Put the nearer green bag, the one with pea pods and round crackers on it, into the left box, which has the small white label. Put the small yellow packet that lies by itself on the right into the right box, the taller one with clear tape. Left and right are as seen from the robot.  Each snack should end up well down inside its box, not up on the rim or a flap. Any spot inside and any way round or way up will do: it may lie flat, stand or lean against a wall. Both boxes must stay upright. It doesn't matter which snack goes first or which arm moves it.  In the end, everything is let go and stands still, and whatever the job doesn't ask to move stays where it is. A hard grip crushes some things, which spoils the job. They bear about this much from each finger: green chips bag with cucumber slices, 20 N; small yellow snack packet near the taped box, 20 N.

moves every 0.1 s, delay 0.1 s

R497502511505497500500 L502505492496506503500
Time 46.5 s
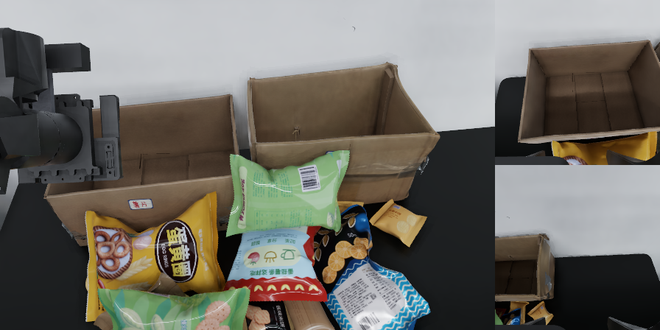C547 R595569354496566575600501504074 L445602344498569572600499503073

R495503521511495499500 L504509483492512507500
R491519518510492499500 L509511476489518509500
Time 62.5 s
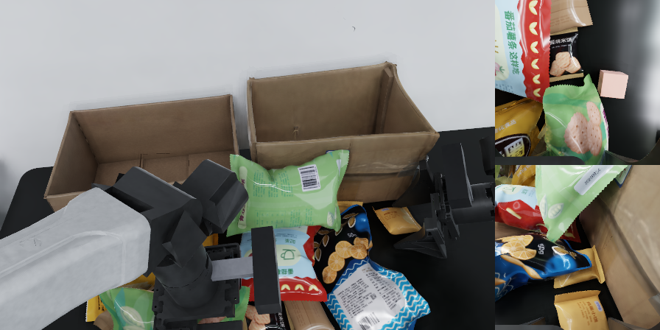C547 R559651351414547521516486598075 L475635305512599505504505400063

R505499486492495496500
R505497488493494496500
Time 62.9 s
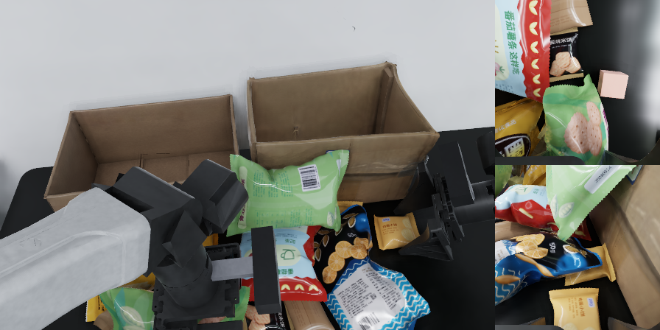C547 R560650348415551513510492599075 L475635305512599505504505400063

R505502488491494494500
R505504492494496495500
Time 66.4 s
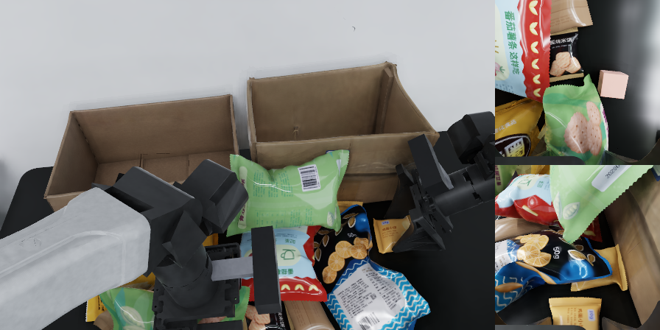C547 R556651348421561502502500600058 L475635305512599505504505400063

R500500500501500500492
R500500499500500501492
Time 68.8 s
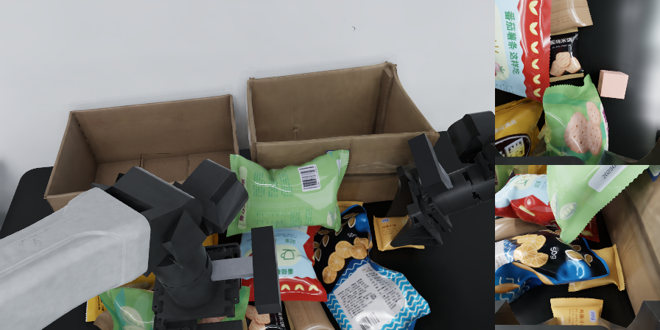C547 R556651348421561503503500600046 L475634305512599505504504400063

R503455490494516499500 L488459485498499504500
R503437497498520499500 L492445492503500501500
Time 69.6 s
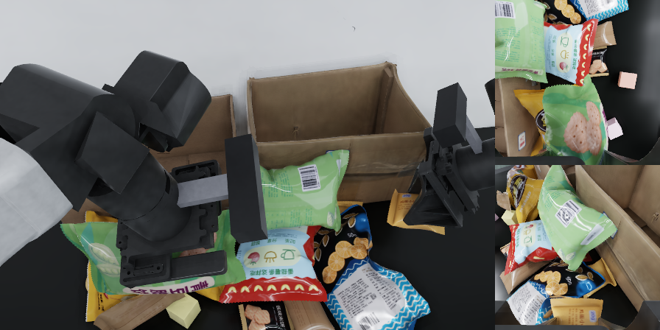C547 R555623340429565525540508591046 L473601314522594526509525404063

R498438516502533498500 L485463539512500499500
R499441518502533498500 L485473538508501500500
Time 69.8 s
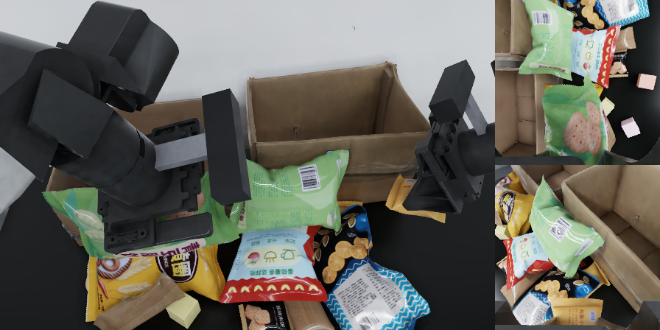C547 R554614341434567535552507585046 L470591320524590537513535407063

R499451521501531498500 L488482538505502501500
R501459524501530499500 L492485539503503500500
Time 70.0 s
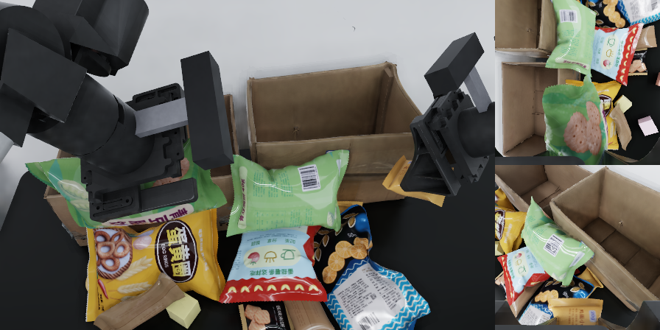C547 R552605342440567544563506578046 L467586326523587543515541410063

R502470524500526499500 L497489534502504499500
R499477531499525498500 L497495535500504499500
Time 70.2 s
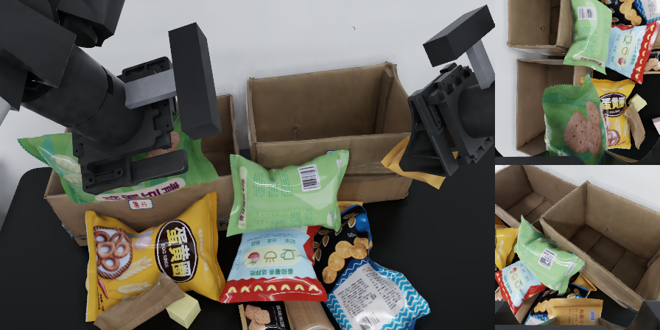C547 R552598344446566552572505569046 L465582333522586547516544412063

R496481538499524498500 L497501537499504499500
R495483538500522498500 L498504536498504500500
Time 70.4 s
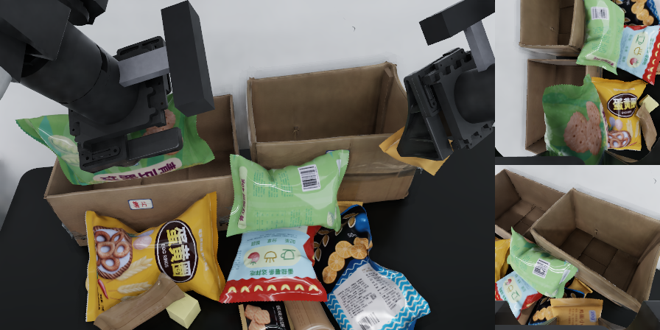C547 R551595347452567556579505561046 L463580338523584549517546413063

R494487542500522499500 L498507538498504500500
R494490545500522499500 L498507541498504499500
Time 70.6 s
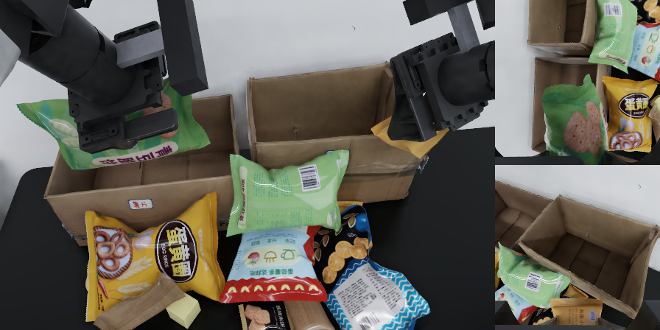C547 R549593352459568560584504553046 L462580344522584549517546413063

R493493547500521499500 L498506541499503499500
R492496549500521499500 L497509541499503499500
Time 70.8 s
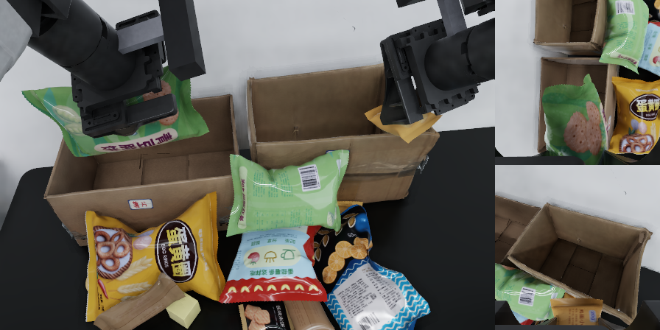C547 R548592358465569563589504545046 L460580351523584550517547413063

R491496549500521499500 L498513540499503499500
R490495551501521499500 L499514541499503499500
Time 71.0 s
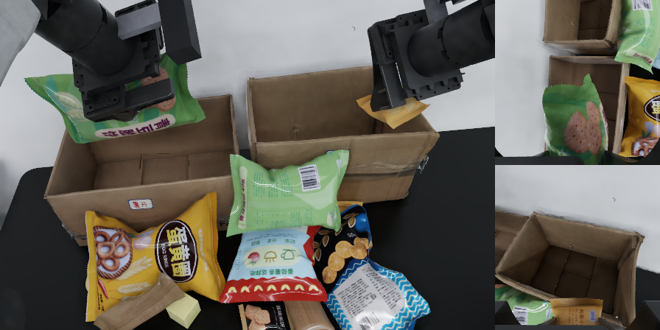C547 R546592364472570565593504536046 L459580357523583550518547414063

R491501550501521499500 L498521542498503499500
R492509548501521498500 L499527542498503499500
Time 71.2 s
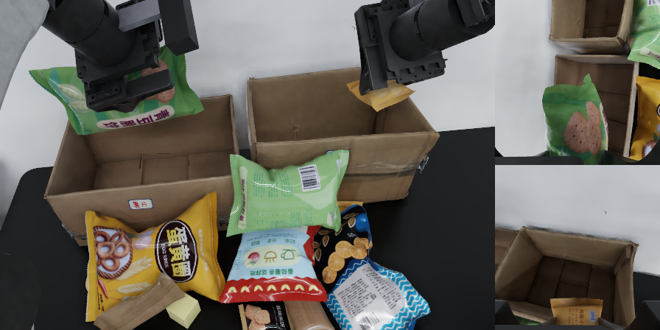C547 R544591372478570568596503528046 L458581363523583551518548414063

R494514541500518498500 L500530536497503499500
R494525535499513498500 L501536532496503499500
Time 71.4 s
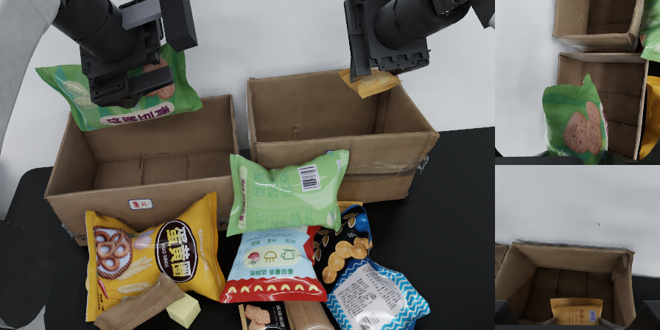C547 R542591378485570570598503519046 L457585368522584549518546413063

R495532529497508499500 L502540529496503499500
R494534526496504499500 L502541526495503499500
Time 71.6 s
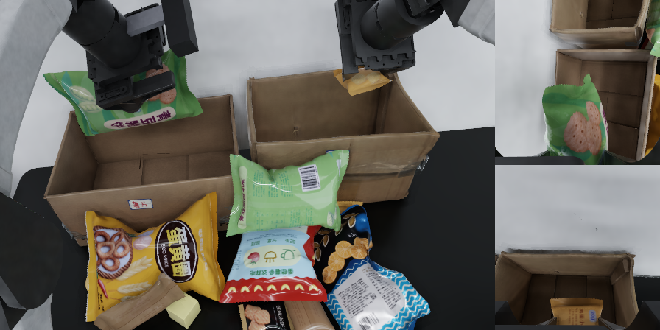C547 R541595382490571569599502513046 L456589371522585547518544412063

R495538523496503500500 L502545523495503500500
R497542519495502500500 L503550520493503500500
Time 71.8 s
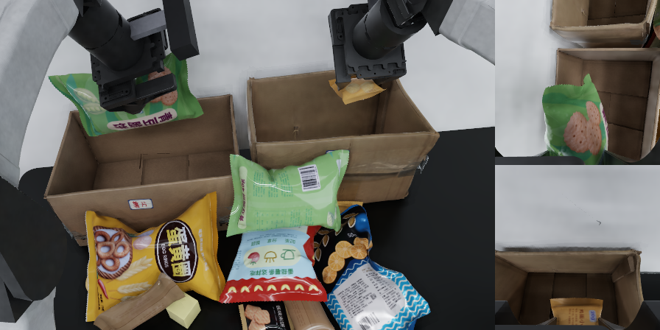C547 R540601384492574567599501512046 L456593374522586546518543412063

R498546516495501500500 L503553518493503500500
R496539516497501501500 L503543515494503500500
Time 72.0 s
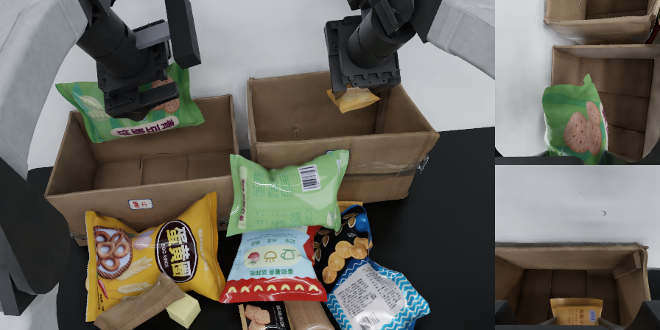C547 R540606384493576564599500511046 L456598376522587544518540410063

R495545519497500502500 L502546512494503500500
R495548520497500503500 L501551509492503500500
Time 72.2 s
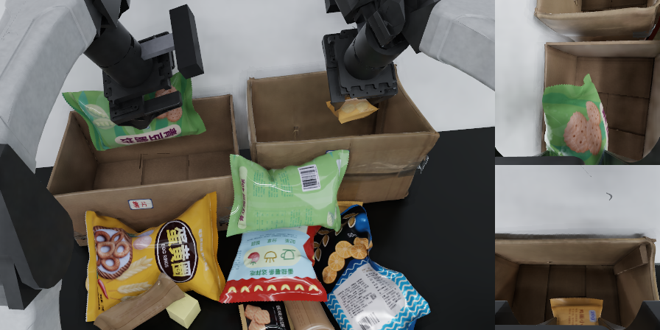C547 R540611384495579561599498511046 L456603377522588541517538409063

R495546521497500503500 L501553507492503499500
R495550520497500503500 L501554506491503499500
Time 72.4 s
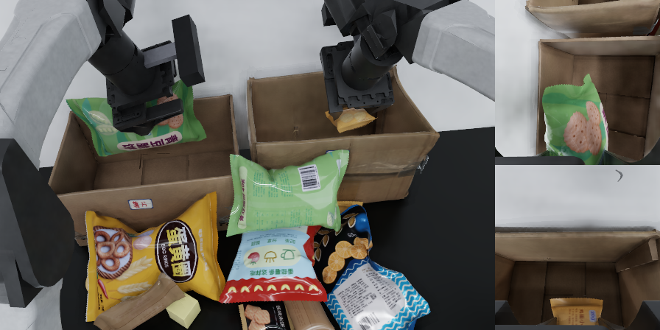C547 R540617384496580559599497511046 L455608377522590539517536408063

R495552518497500503500 L501553506492503499500
R495545516498500504500 L503544506493502499500
